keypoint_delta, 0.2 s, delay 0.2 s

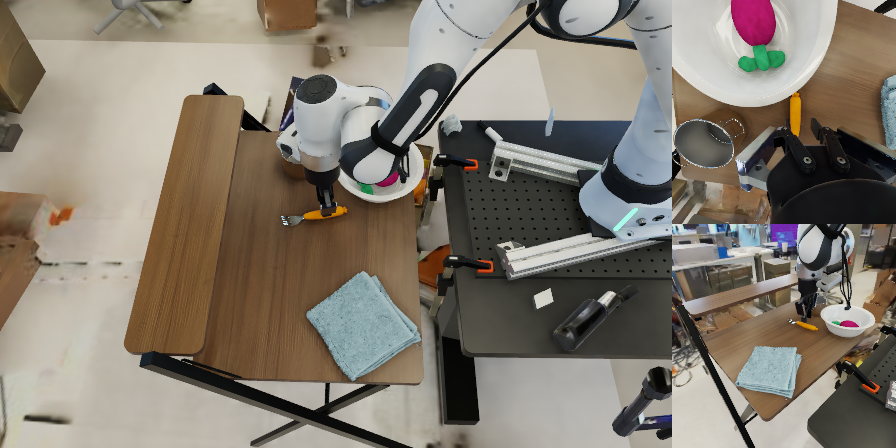R -26 1005 678, 3 100 -1, 20 -1 -98, 42. Camera 1057, 0 85 53, 100 0 0

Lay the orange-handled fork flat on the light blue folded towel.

R496535500494500498497501507
